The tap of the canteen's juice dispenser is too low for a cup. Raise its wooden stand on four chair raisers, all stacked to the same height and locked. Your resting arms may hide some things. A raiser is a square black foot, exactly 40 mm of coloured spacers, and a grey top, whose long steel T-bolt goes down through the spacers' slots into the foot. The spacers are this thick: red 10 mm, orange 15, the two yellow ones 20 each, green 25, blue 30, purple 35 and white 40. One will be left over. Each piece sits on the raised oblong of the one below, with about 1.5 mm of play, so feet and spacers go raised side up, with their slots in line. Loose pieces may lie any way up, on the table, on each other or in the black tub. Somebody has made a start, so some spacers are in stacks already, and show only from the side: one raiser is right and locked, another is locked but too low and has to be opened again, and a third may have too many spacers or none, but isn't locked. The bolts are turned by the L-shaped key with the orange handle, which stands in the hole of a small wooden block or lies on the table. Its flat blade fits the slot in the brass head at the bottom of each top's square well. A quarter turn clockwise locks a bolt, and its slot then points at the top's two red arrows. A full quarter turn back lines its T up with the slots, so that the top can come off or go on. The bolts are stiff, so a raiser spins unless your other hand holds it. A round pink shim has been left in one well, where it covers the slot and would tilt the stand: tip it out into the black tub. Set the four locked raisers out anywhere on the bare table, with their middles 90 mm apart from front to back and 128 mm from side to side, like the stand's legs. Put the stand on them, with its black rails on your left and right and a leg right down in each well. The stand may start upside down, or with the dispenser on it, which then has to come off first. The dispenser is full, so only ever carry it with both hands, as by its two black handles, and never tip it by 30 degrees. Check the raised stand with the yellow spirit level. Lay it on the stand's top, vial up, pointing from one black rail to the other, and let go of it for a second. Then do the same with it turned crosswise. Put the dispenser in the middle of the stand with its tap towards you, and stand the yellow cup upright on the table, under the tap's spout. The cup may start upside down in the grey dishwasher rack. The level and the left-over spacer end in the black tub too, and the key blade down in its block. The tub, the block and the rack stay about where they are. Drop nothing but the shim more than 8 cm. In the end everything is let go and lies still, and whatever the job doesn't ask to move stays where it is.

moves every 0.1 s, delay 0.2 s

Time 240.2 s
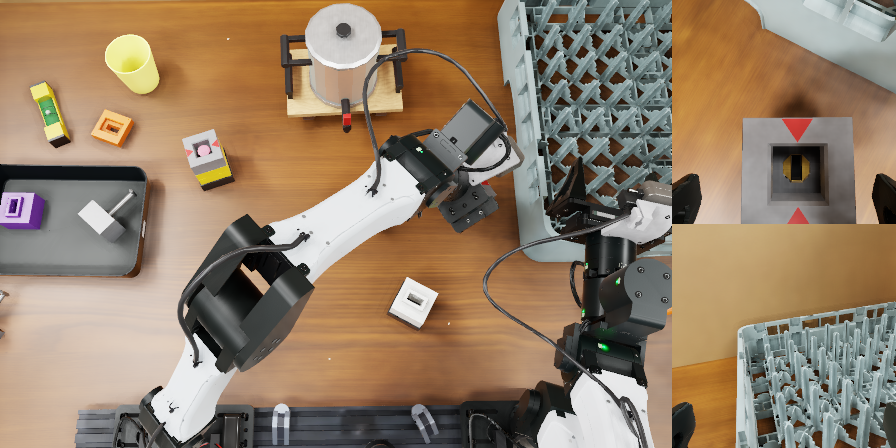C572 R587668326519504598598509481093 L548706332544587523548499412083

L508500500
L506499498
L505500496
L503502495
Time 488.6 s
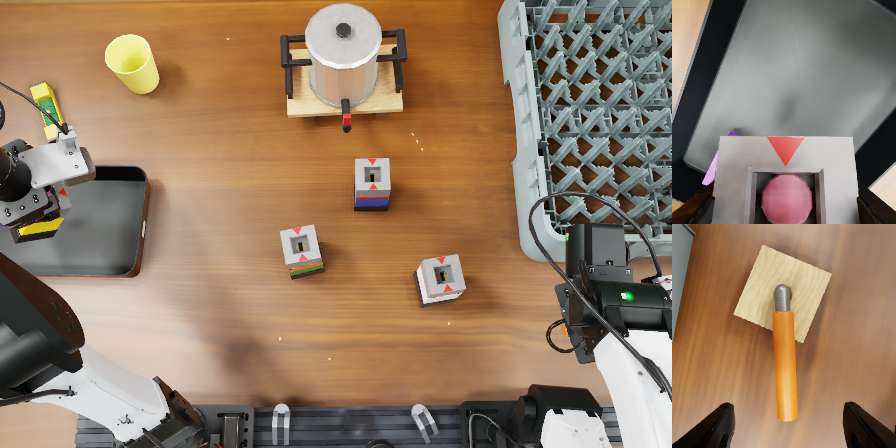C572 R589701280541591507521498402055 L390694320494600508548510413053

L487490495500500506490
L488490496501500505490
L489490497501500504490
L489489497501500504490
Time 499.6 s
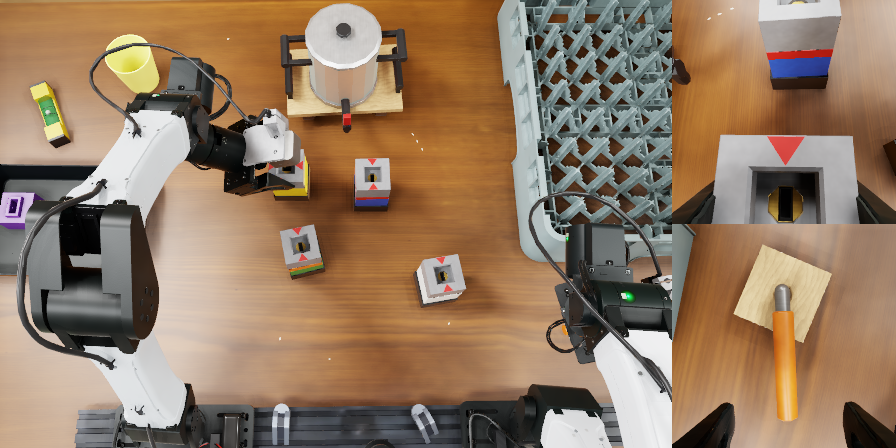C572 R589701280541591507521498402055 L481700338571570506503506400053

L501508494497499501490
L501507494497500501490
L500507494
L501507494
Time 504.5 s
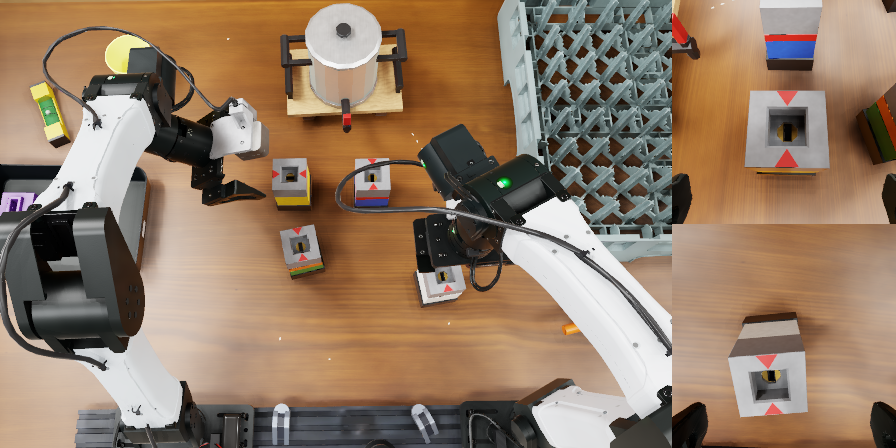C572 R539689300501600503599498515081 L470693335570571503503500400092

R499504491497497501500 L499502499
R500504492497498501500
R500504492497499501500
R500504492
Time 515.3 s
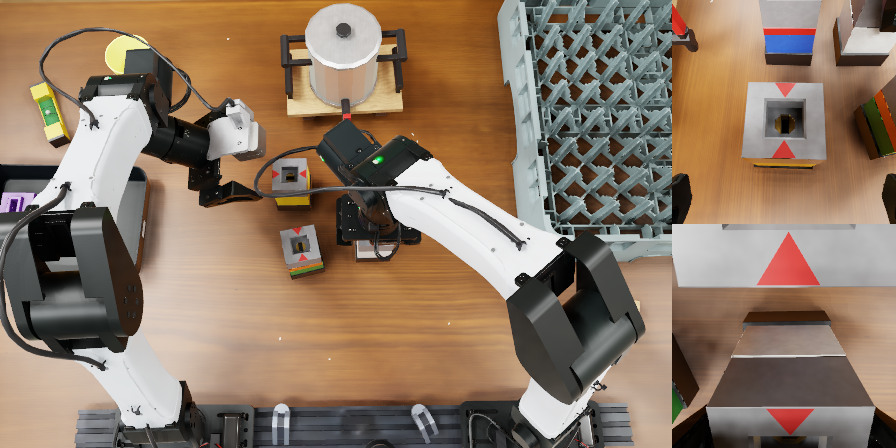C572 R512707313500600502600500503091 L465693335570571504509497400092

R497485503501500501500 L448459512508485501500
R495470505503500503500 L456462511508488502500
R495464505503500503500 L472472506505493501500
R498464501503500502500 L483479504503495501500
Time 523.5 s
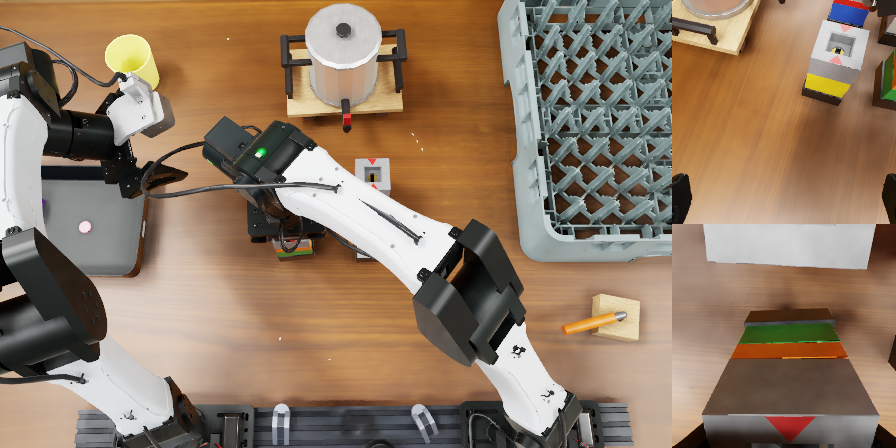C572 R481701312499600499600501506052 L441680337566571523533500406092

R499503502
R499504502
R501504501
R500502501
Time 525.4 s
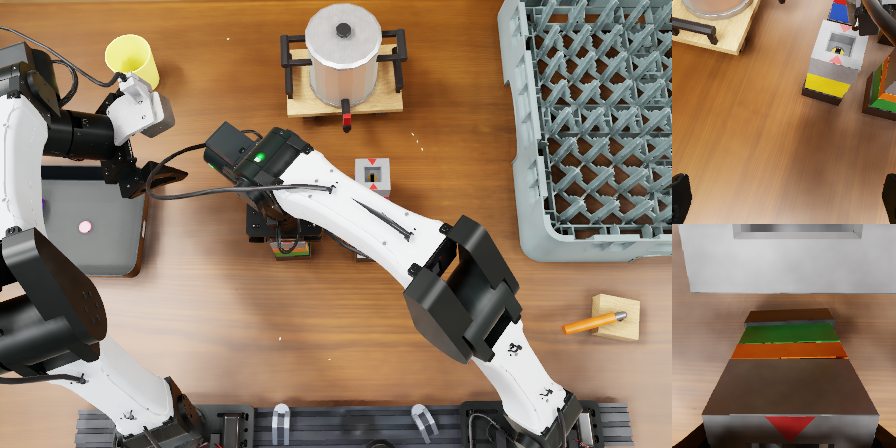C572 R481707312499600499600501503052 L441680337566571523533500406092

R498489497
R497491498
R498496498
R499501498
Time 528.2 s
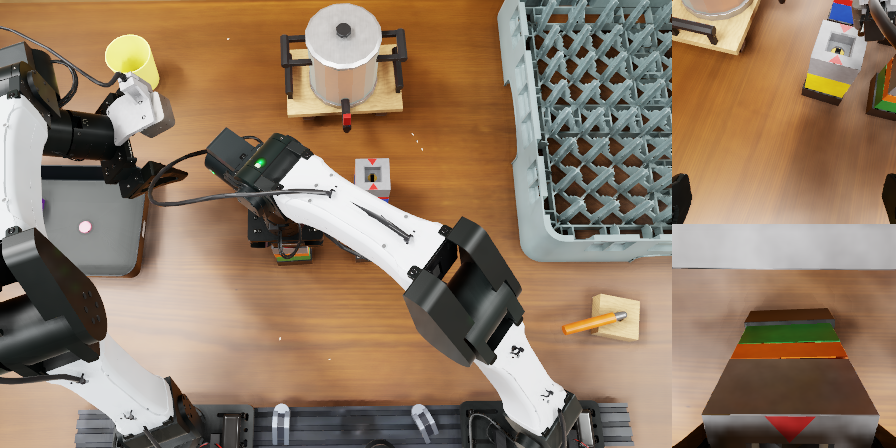C572 R481707311499600499600501503052 L441680337566571523533500406092

R499498501
R499499501
R499499501
hold
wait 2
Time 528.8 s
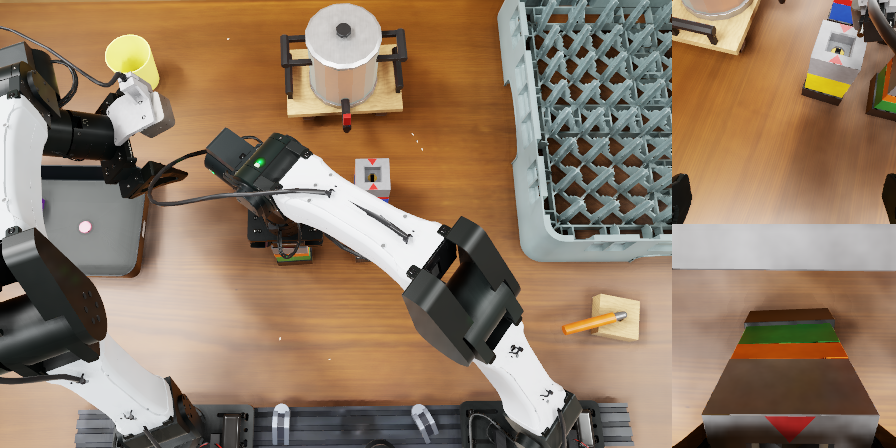C572 R481707311499600499600501503052 L441680337566571523533500406092

R499499501501500501540 L508502506497496497460
R500499501500500501540 L516504513493491494460
R501499500500500500524 L523505521488483490472
L530506525483478486491
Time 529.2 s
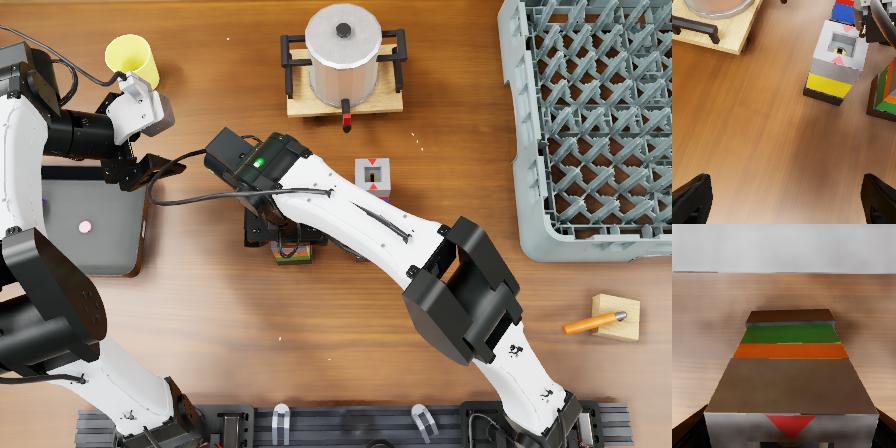C572 R480707311499600499600501503091 L442681339566571525536499407053

R497484503501500502500 L531506526479474483500
R494469505503500503500 L531507526476471481500
R495464504503500503500 L530509526475470481500
R498467502 L529511526473470480500
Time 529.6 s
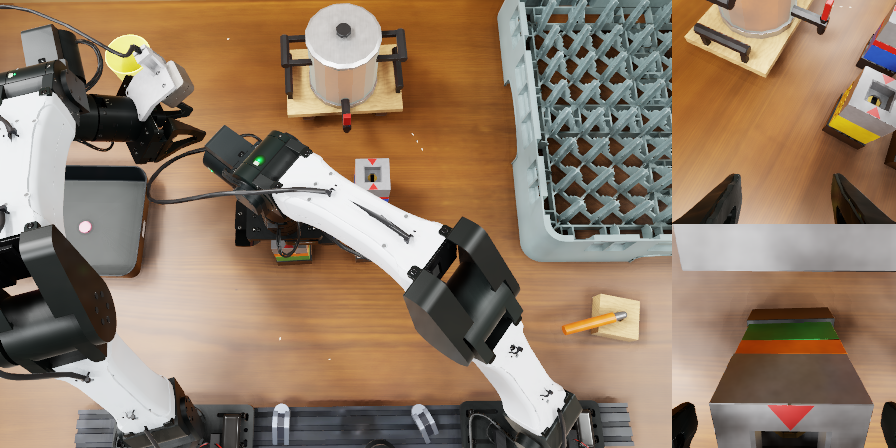C572 R480703312498600500600502503091 L449680349566567534555487417044

R507476498499501499500 L529512527473470480500
R512482497498501498500 L528514529473469480500
R526487513501503502500 L527518529472469480500
R537486530505505507500 L525520529471469481500
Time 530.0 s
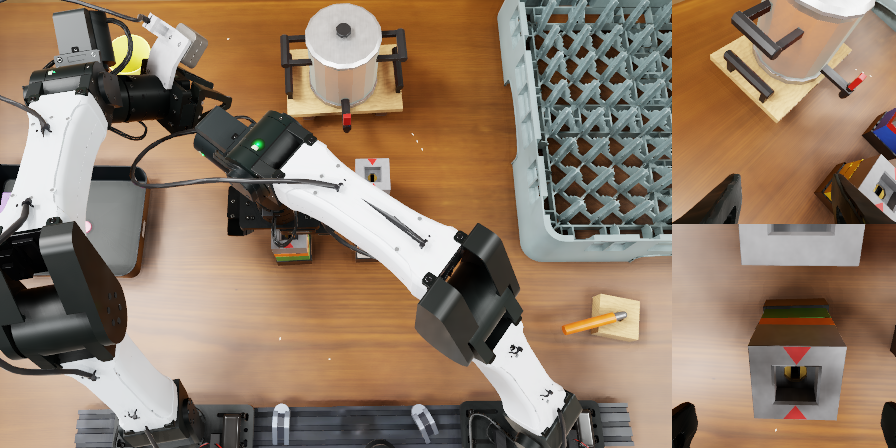C572 R481694311499600499600501503091 L459679361567560545572463442044

R550479547509506513500 L523521530472469482500
R557473557511505517500 L522519533473469483500
R554473558512503518460 L518515531476471485500
R550477554511500518460 L515510531480472487500
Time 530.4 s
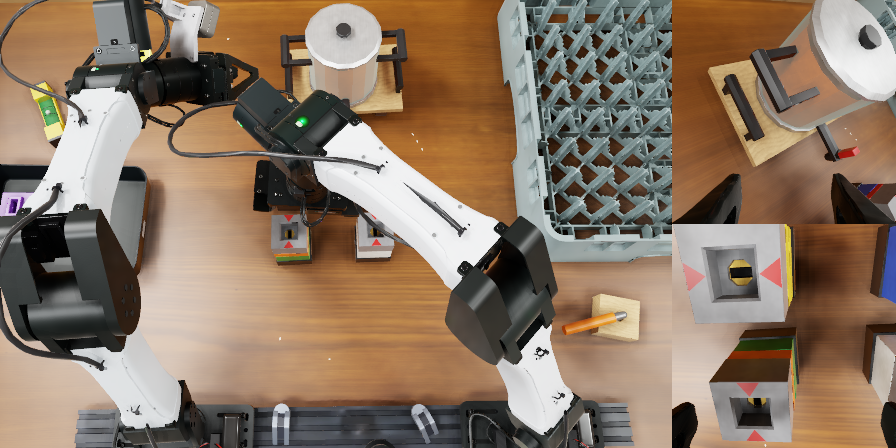C572 R492690326487599509599513495091 L466681369565558549576442470044

R546481552511498518473 L508505527485476490500
R544482551511497518492 L504504522488480492500
R543479551511497518500 L501505516492487495500
R542477551512497519500 L500506513495492497500
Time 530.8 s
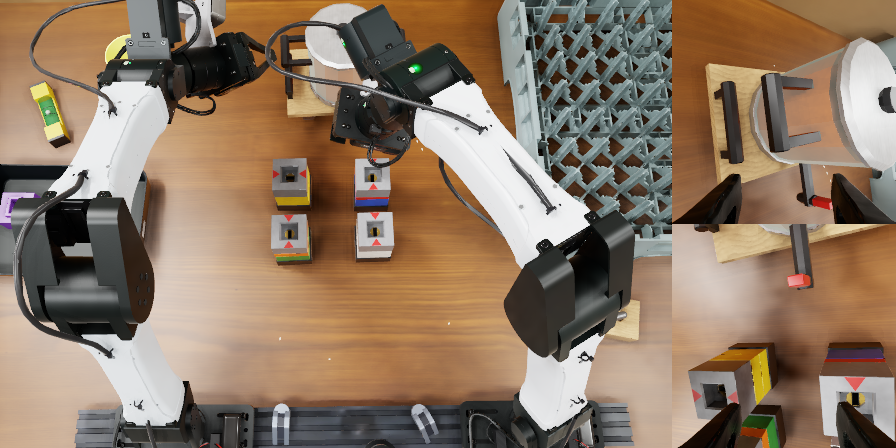C572 R509682351467590527593536492045 L470683375559560554571430500044

R540477552513497520500 L501506511498496499500
R539477555513496521500 L502505511
R536493550510496521500 L502505510
R533509545507496521500 L502505510
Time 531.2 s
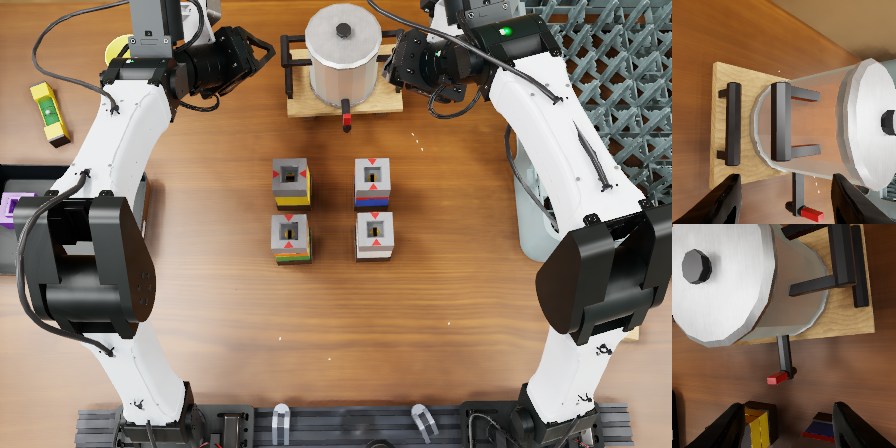C572 R522674369453578541585553496045 L470683375558560555570428505044

R519530526502495517500 L502505507
R506542511500494513500 L501503504
R498534501501494509500 L501500503
R494526498501494505500 L500499502
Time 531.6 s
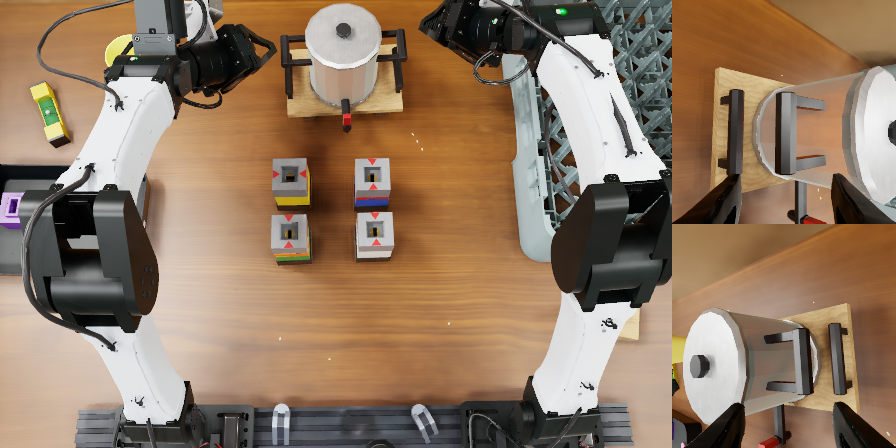C572 R532678383441565548574567501045 L470684377557561555570429506044

R498518497500496503500
R500514496499497502500
R501516494497497501500
R501515495498498501500
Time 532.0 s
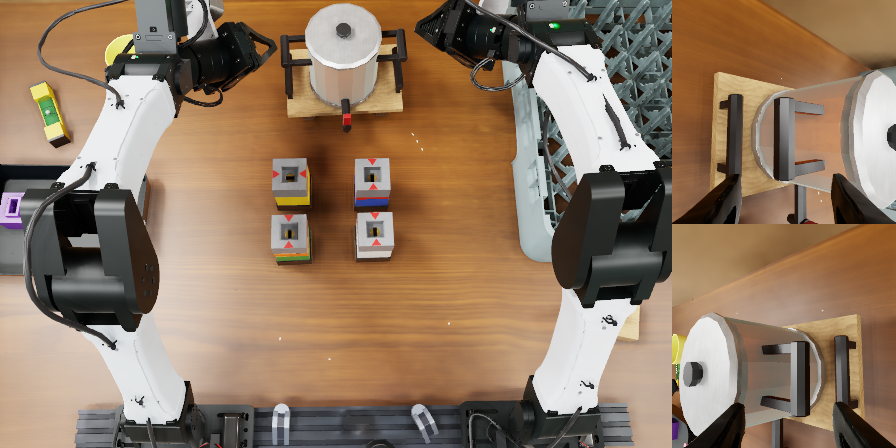C572 R530681384437561548571570506045 L470684378557561555570429506044

R502514495498498501500
R502515495497498501500
R502511496
R501508498
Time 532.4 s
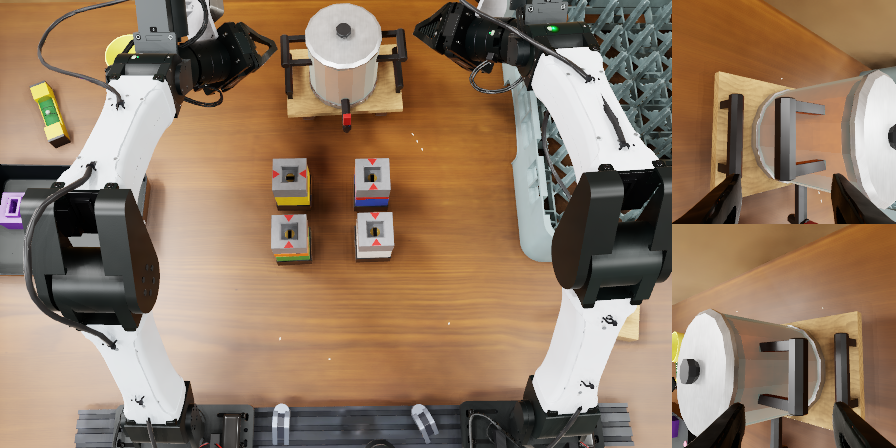C572 R529682383436561547571570506045 L470684378557561555570429506044

R502507498
R502506499
R502503500
R502501500
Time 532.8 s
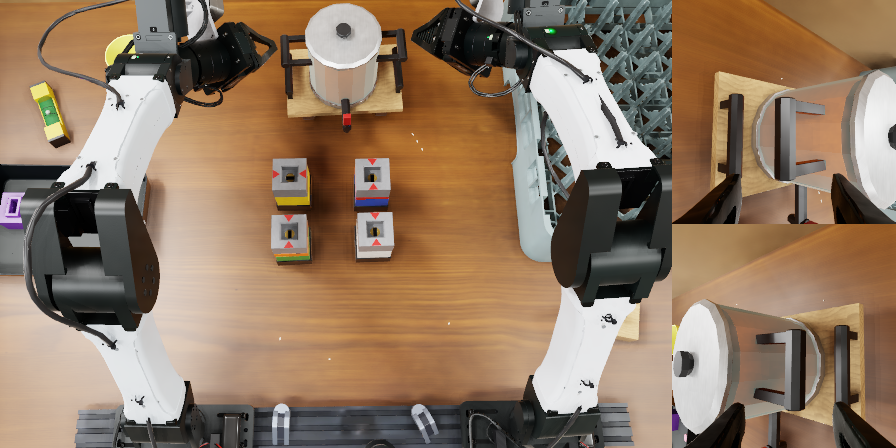C572 R529684383435561545570571507045 L470684378557561555570429506044

R502500500
hold
hold
hold
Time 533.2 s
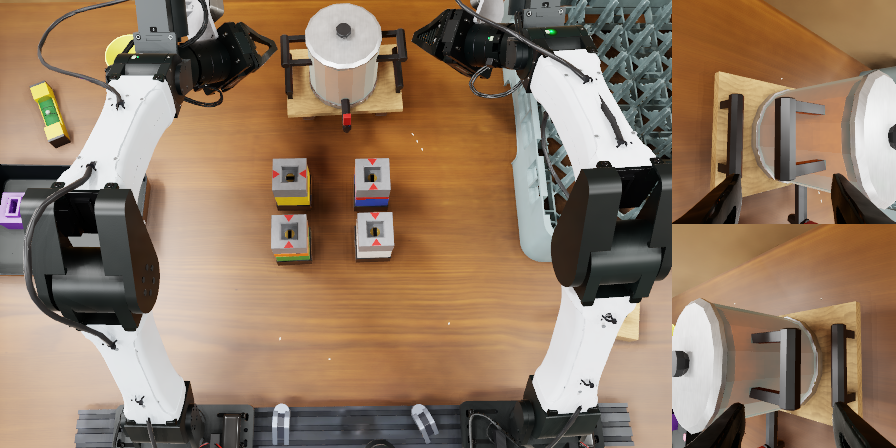C572 R530684383435561545570571506045 L470684378557561555570429506044

hold
R491510504 L507509506
R483519508499500500500 L514518512499501500500
R480523512 L518522514
R477521512 L516521513
R478507513502501499500 L510511511500499500500
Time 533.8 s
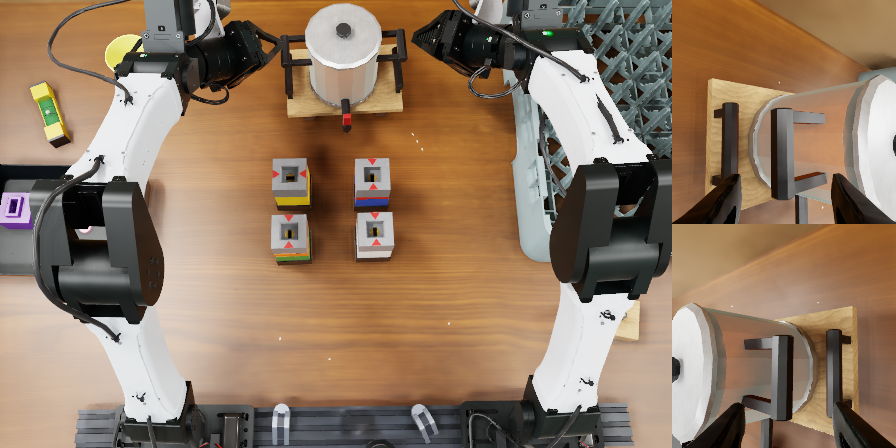C572 R528690384435562544570571505045 L474689381558561554570429504044

R482495515505501499500 L506505510
R485496512504501499500 L503501507
R488493511503502500500 L501501504
R491489510504502500500 L500501502
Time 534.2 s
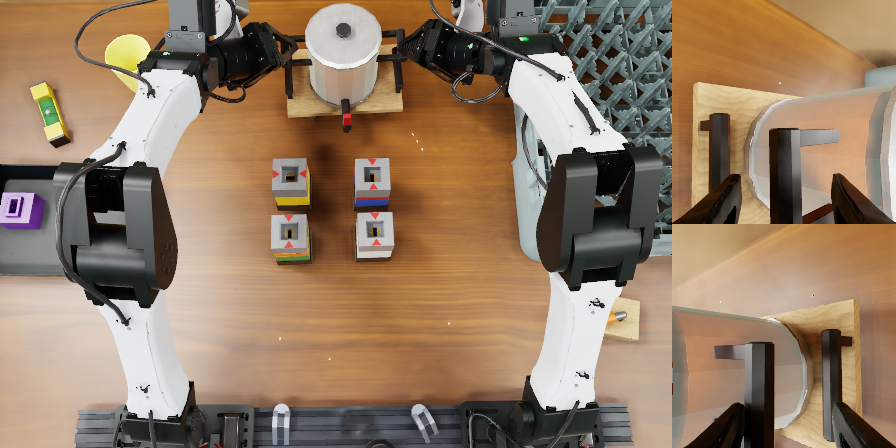C572 R524695386435562543571571504045 L477692384559560554570429503044

R491489509504502500500
R491489508504501500500
R491489507503501500500
R492490507503501499500
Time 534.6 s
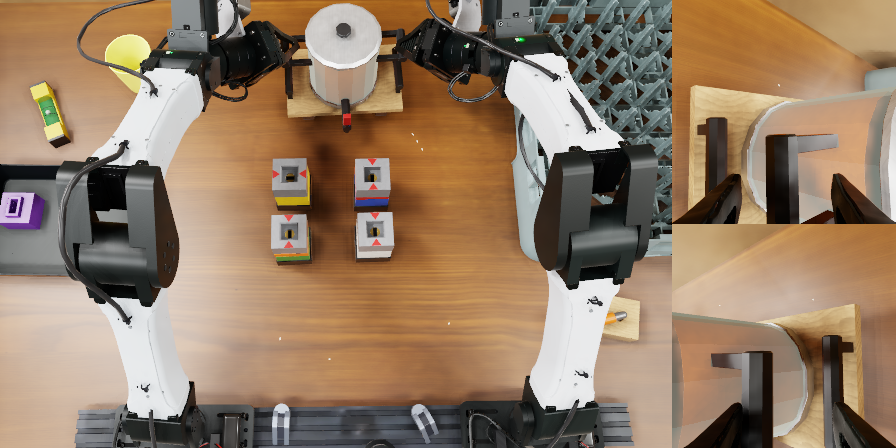C572 R524695386435562544570571504045 L477692385558560554570429504044

R493490506503500500500
R496493504
R499497503
hold
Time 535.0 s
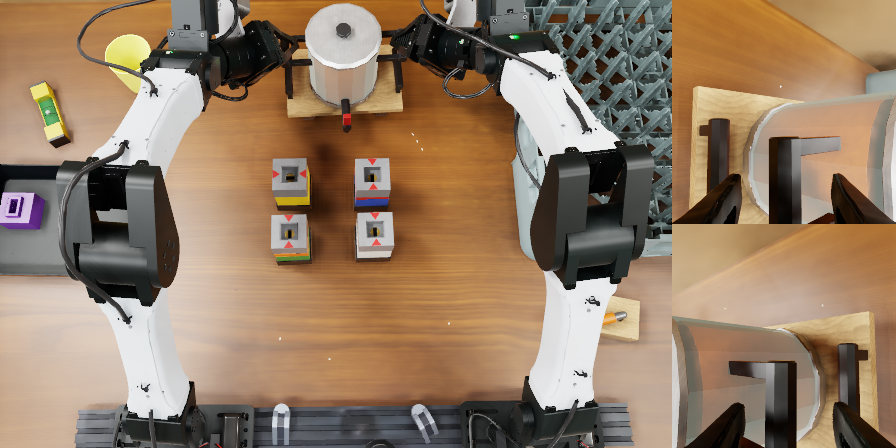C572 R522692388435561546571571506045 L477692385558561555570429505044

hold
hold
hold
hold
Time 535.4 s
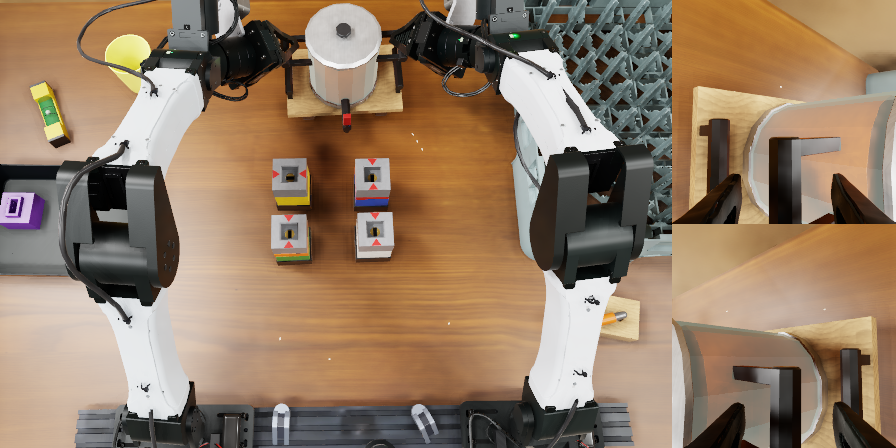C572 R522692388435561546571571505045 L477692385558561555570429505044

R500499500500500500460 L500499500500499500460
R500500500500500500460 L500500500500499500460
R500500500500500500479 L500500500500499500479
R501500499500500499486 L500500499500500500486
R501501499500500499486 L500500499500500500486
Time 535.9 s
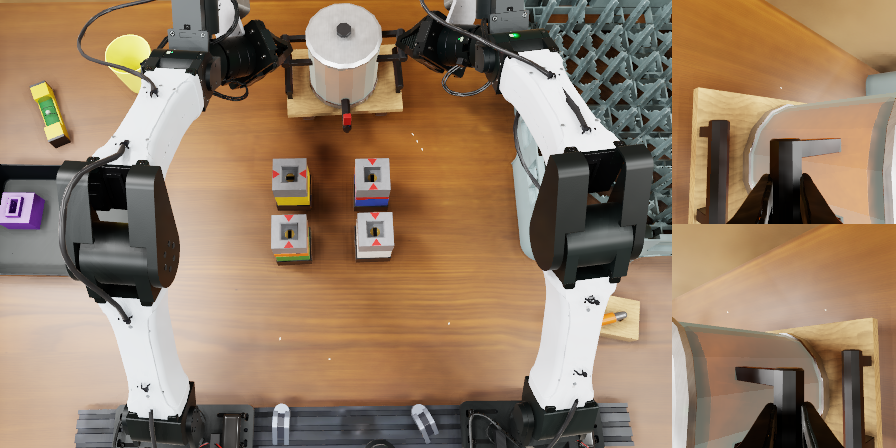C572 R522692388435561546570571505014 L477692385557561555570429505015

R500501499500500500486 L500500499500500500486
R501500499
R501501499
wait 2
R500491501501500500490 L500490501501500500490
R500481502502500500490 L500481502502500500490
R500472503503500500490 L500471503503500500490
R500463504504500500490 L500461504504500500490
R499450506507500501490 L500448506507500499490
R499438509509500501490 L500435509509500499490
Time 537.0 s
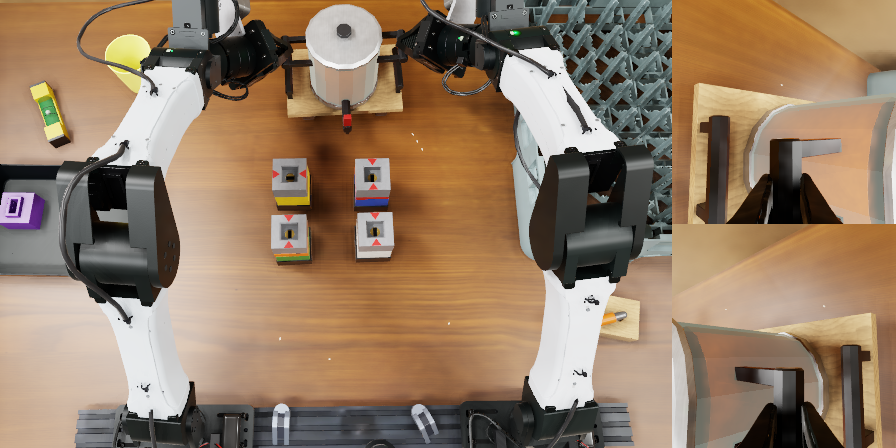C572 R522692387436564543571570502014 L477692384557563552571430508015

R499426511511500502490 L499423510511500499490
R498414513514500502490 L499410513514500499490
R499413513515500502490 L500410513515501498490
R499419510514500502490 L500416510514501498490
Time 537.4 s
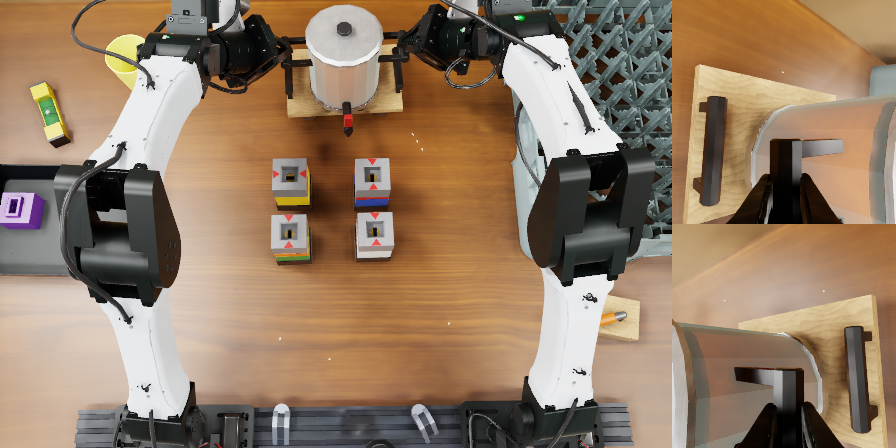C572 R522684387437566540572569499014 L477684383556566550571431512015

R499436505511500502490 L499434505511501498490
R500450500508500502490 L499449501508501498490
R499459501508500502490 L499457501508501498490
R499460503509499502490 L499458504509501498490
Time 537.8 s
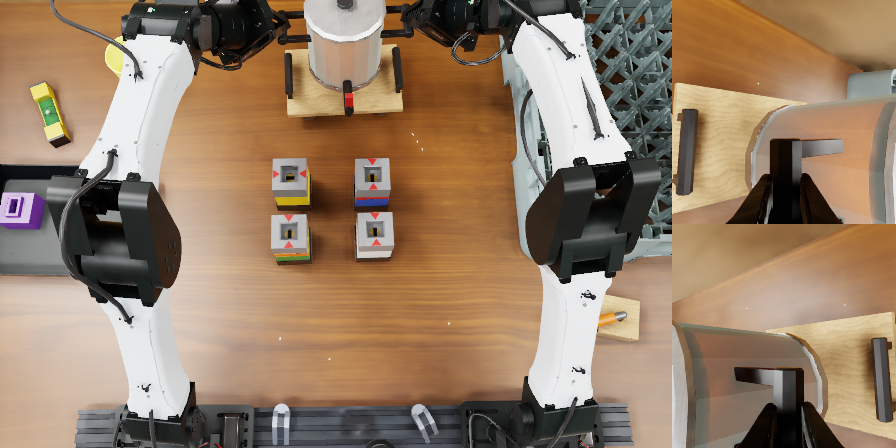C572 R522676387437566541572569499014 L478676383556566550571431511015

R499457506511499502490 L499455506511501498490
R499455505512500502490 L499454506512501498490
R499454505512500502490 L499453506512501498490
R499455505512500502490 L499453506512501498490
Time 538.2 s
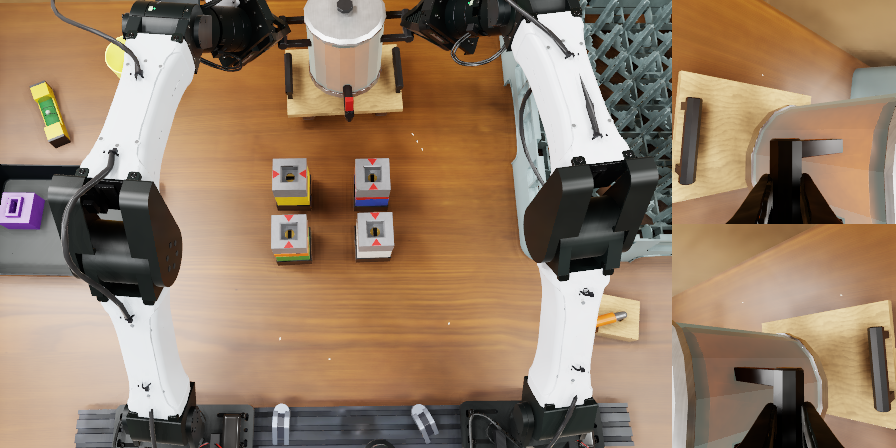C572 R522677386437567539572569497014 L478677383556567549571431513015

R499457504512500502490 L499454505512501498490
R499464502509500502490 L499462503509501498490
R500472498506500502490 L500470499506501498490
R501475497505499501490 L501474497505501497490
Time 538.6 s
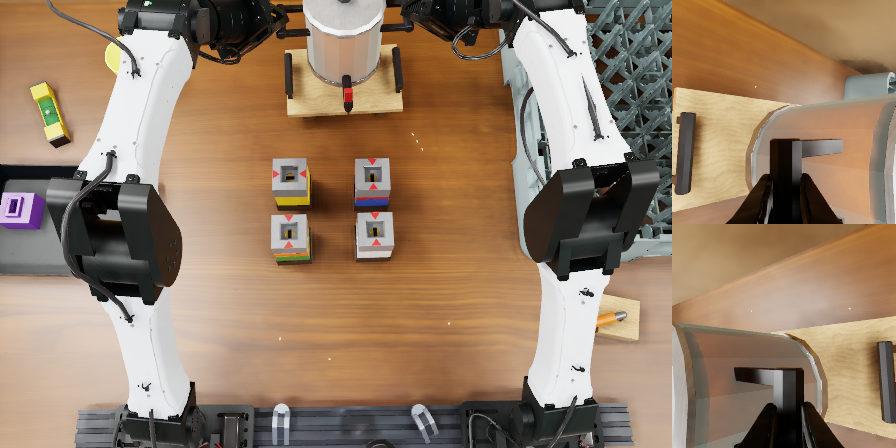C572 R522672388437564543572570501014 L477672385555565552572431509015

R500480496504499501490 L502478497504501497490
R500484497503499501490 L502483497503501498490
R500491498 L502489498502501498490
R500497499 L502495499
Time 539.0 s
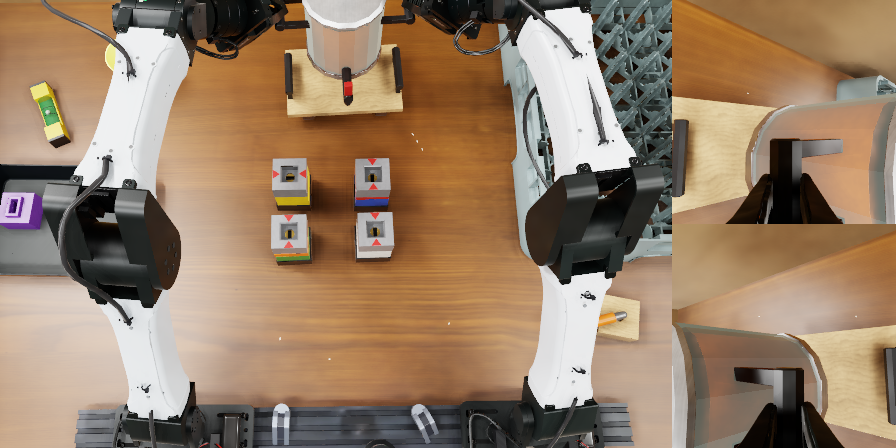C572 R522667388437563546572570504014 L477667385556562555572430506015

L502499499
R499502499 L502500499
R499502499 L502501499
R499502499 L502501499
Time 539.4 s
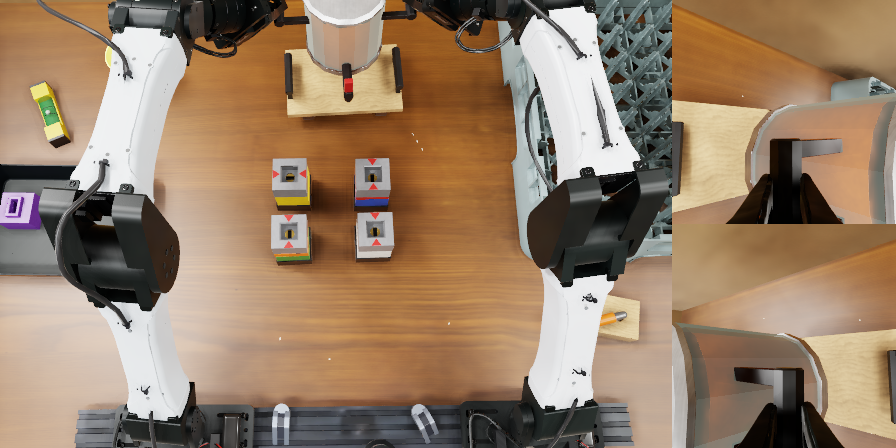C572 R522666388437562547572569505014 L477666385556562555571430505015

R498502499 L502501499
R498502499 L502501499
R498503499 L501501499
R498502499 L501501499
R498503499 L501501499
R498503499 L501501499
R485504486498498501490 L486502489
R471505473497497501490 L471502479498499500490
R459506464496498501490 L457503470
R450505461497499500490 L448502469
R448506462497500500490 L446504471
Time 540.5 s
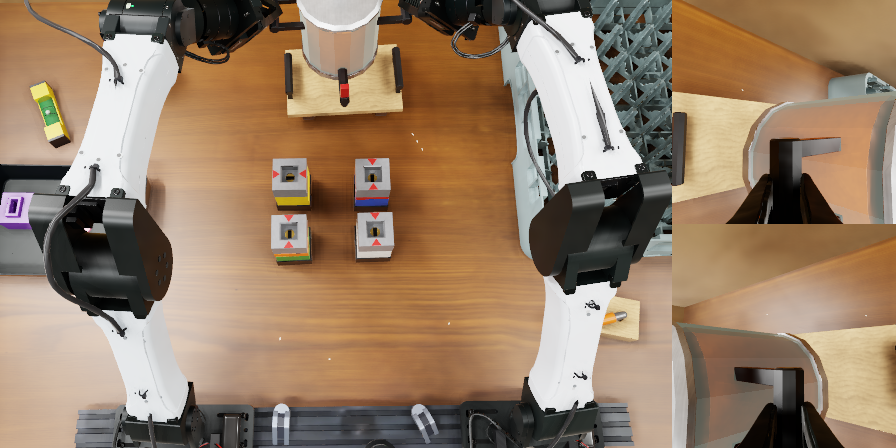C572 R517666383435561545571570506014 L472665379558561554569428506015

R450510463496500499490 L448508472
R453514464495501499490 L450512474
R453516464495501498490 L451515474
R454518464495502498490 L451516474
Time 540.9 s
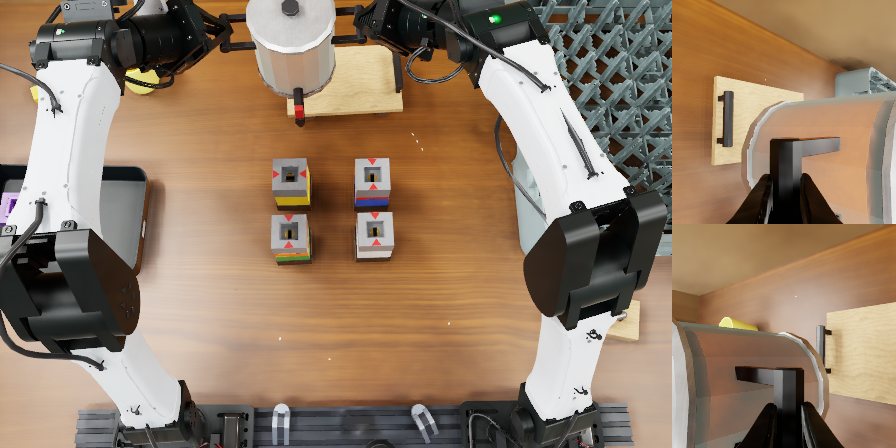C572 R499663372434559546570571509014 L454662368558560556570429504015

R453518463495502498490 L451516473
R457524464494502497490 L455522472497500501490
R461530465493503496490 L459528472496501500490
R476543473493504496490 L474541479494502500490
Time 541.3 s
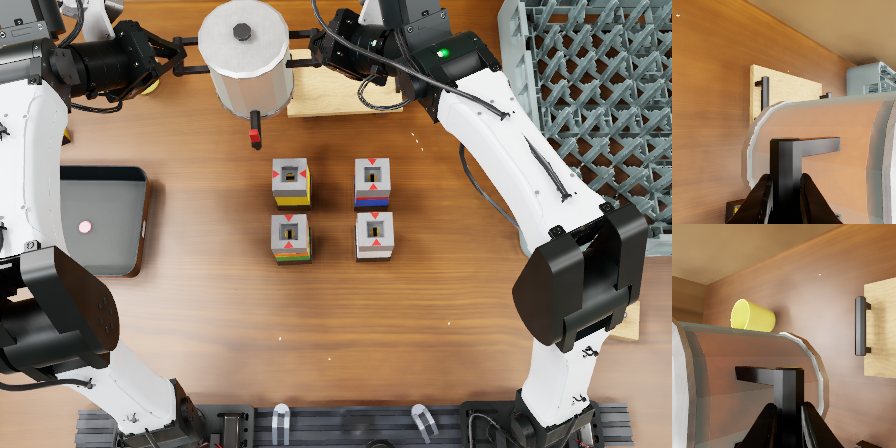C572 R486664364434559546570571509014 L441663360557560556570429505015

R489554482493505496490 L487551485494503500490
R499559489493505495490 L498556492494503499490
R503559492493505495490 L502557494494503499490
R503558494494504495490 L501556496495503499490
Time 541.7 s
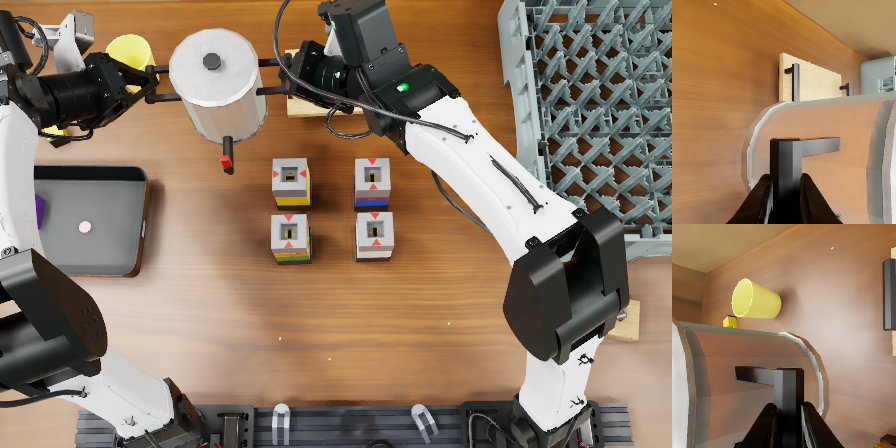C572 R479673359434560545570571507014 L435672355557561555570429506015

R502561494494504495490 L501559496494502499490
R501564494494504495490 L500562495493502499490
R501568494493504495490 L500566494492502499490
R500566495493504495490 L499566495491501499490
